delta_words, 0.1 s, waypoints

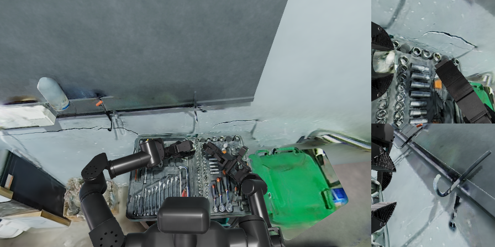R 105 1099 621, -72 -4 69, 48 69 54, 48. L 19 1149 630, 59 67 46, 25 39 -88, 37. Camera 1469, -1 82 57, 100 1 0

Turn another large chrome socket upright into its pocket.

R left 2 down 2 away 1 tipaway 0 open 1 L right 3 up 5 away 2 tipaway 2 cw 1 close 12
